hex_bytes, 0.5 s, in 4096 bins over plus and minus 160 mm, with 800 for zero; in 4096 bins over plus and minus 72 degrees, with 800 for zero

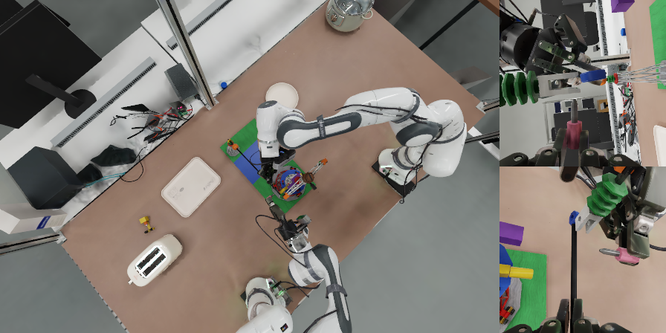R 83 914 62, 6 68 -73, -70 -49 -52, 6. L 78 884 -27, -54 9 84, -2 99 -12, 12. Camera 1181, 0 99 14, 100 0 0

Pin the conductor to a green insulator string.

7FB802806800800800FFF86483074782C7D37D5FEC
